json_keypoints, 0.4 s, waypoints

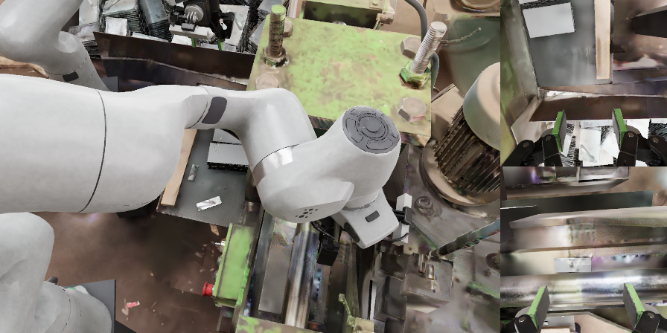R 525 -241 235, 1 0 -100, -36 -93 0, 88. L 352 284 224, 1 0 -100, -95 32 -1, 59. Camera 347 -490 974, 7 48 -87, 99 -14 0
{"right": {"points": [523.7, -240.0, 354.9, 544.6, -190.4, 234.9, 505.6, -290.7, 234.9]}, "left": {"points": [351.5, 284.2, 343.9, 314.6, 296.5, 223.7, 389.9, 271.3, 224.2]}}

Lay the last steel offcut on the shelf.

{"right": {"points": [535.9, -231.0, 283.1, 553.5, -180.0, 163.2, 517.0, -281.2, 163.0]}, "left": {"points": [351.6, 284.3, 343.8, 314.5, 296.7, 223.5, 390.3, 271.4, 224.1]}}
